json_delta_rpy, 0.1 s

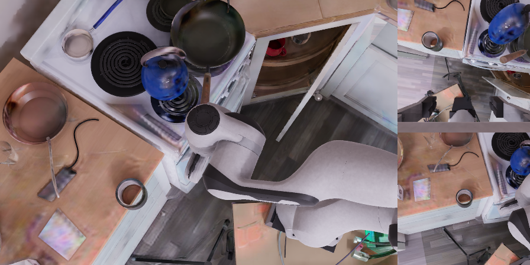R 319 -8 291, -4 -1 -100, -3 -100 1, 78. Camera 233 260 1569, 9 -23 -97, -92 -38 0

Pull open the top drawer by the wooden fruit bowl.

{"arm": {"position": {"x": 3.7, "y": 3.2, "z": -6.7}, "rotation": {"roll": -1.6, "pitch": -1.1, "yaw": 0.9}, "grip": 0.48}}
